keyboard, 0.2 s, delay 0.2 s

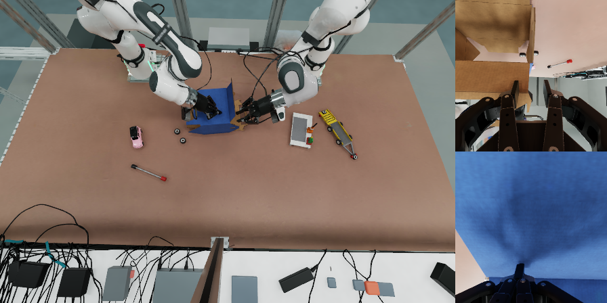R -39 792 477, 64 77 8, -12 0 99, 0. L 58 759 433, -84 54 -11, 14 2 -99, 40. Camera 932, 1 95 32, 100 -1 0

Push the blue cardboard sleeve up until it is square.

L> x1
